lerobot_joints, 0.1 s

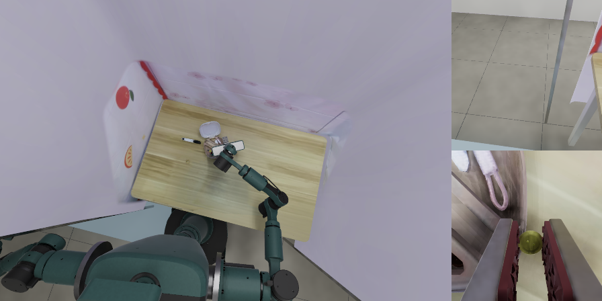R joints 148 -88 27 72 42 -88 -141, 515 -172 72, 25 10 -96, 33 -94 -1, 10. L joints -39 -33 18 -154 123 -59 142, 341 487 351, 92 -1 -38, 0 -100 1, 86. Camera 275 -195 1177, 20 2 -98, 9 -100 0
{"right_j1.pos": 148.2, "right_j2.pos": -88.0, "right_j3.pos": 26.6, "right_j4.pos": 71.8, "right_j5.pos": 42.0, "right_j6.pos": -87.7, "right_j7.pos": -141.0, "right_grip.pos": 11, "left_j1.pos": -39.0, "left_j2.pos": -33.1, "left_j3.pos": 17.5, "left_j4.pos": -154.2, "left_j5.pos": 122.6, "left_j6.pos": -58.9, "left_j7.pos": 141.7, "left_grip.pos": 100}

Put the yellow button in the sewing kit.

{"right_j1.pos": 148.2, "right_j2.pos": -88.0, "right_j3.pos": 26.6, "right_j4.pos": 71.8, "right_j5.pos": 42.0, "right_j6.pos": -87.7, "right_j7.pos": -141.0, "right_grip.pos": 4, "left_j1.pos": -39.0, "left_j2.pos": -33.1, "left_j3.pos": 17.5, "left_j4.pos": -154.2, "left_j5.pos": 122.6, "left_j6.pos": -58.9, "left_j7.pos": 141.7, "left_grip.pos": 100}
